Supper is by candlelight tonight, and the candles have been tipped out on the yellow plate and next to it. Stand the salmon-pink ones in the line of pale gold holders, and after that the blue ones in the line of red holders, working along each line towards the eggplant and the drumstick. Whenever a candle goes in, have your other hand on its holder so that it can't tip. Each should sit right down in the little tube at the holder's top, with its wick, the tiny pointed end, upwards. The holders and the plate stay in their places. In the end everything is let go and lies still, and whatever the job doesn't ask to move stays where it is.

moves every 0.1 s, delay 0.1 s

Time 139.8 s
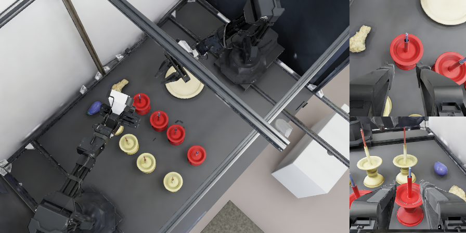C574 R483814382418512444444501583029 L460813355522569568595499470026

R500501500 L497496493
L499500497
L500503499
L500504500
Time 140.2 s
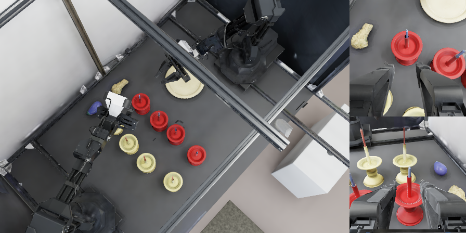C574 R483814382418512445444501583029 L459811353522570568595499470026

L500504500
L500504500
L500504500
L500504501
L501504501
L501504501
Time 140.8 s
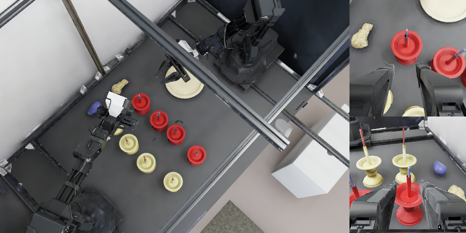C574 R483814383417512445444501583029 L459811353522570568595499470026

L500503501
L500502501
hold
hold
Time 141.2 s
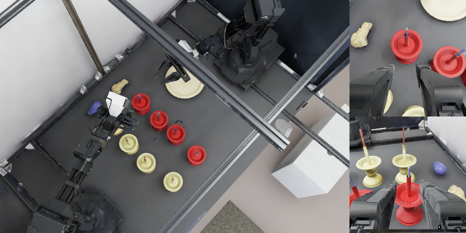C574 R483814383417512445444501583029 L459812353522571567595499470026

hold
hold
hold
hold
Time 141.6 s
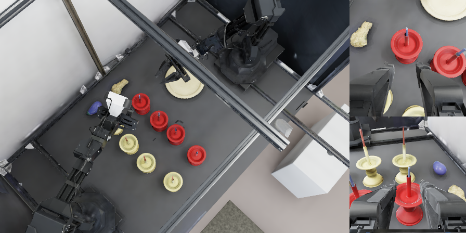C574 R483814383417512445444501583029 L459812353522571567595499470026

hold
hold
hold
hold
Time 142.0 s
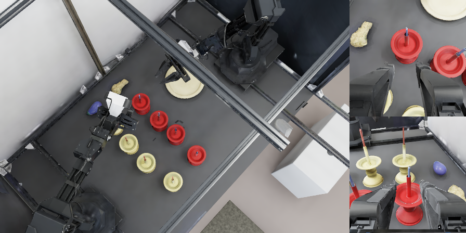C574 R483814383417512445444501583029 L459812353522571567595499469026

hold
hold
hold
hold
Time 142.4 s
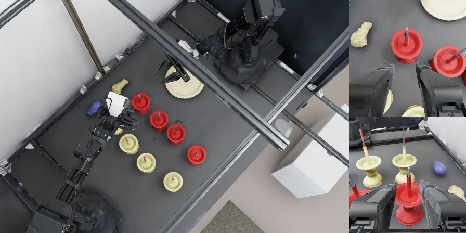C574 R483814383417512445444501583029 L459812353522571567595499469026

done
